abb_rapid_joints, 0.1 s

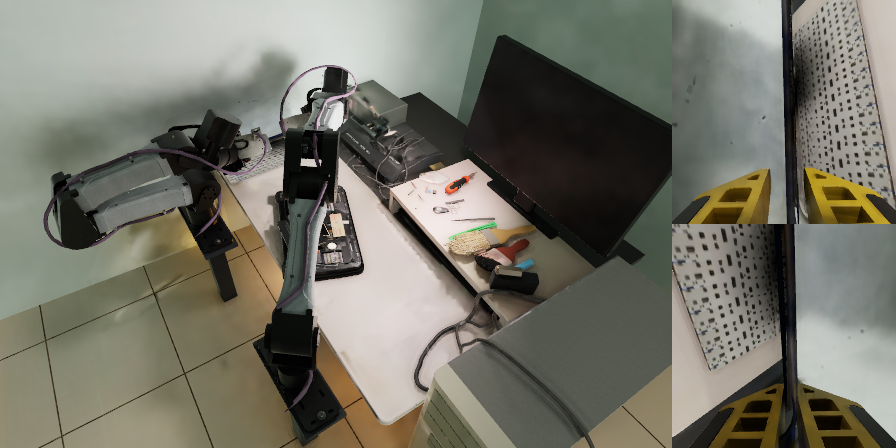R joints 51 148 135 -33 -28 -115, 349 321 95, 1 77 -64, 3 64 77, 6. L joints 2 6 10 -41 -36 41, 162 332 96, 64 60 -48, -2 -61 -79, 19. Camera -123 -568 787, 36 58 -73, 84 -53 -1
T_ROB_R: MoveAbsJ [50.7,148.1,134.5,-32.7,-28.3,-115.3], vmax, fine, tool0;
T_ROB_R: g_MoveTo 5.6;
T_ROB_L: MoveAbsJ [1.6,5.6,10.0,-40.6,-36.1,41.3], vmax, fine, tool0;
T_ROB_L: g_MoveTo 19.4;

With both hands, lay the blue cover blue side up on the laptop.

T_ROB_R: MoveAbsJ [50.5,148.1,134.7,-33.0,-28.3,-115.2], vmax, fine, tool0;
T_ROB_R: g_MoveTo 0.0;
T_ROB_L: MoveAbsJ [2.4,3.3,10.3,-44.6,-35.4,41.6], vmax, fine, tool0;
T_ROB_L: g_MoveTo 17.3;
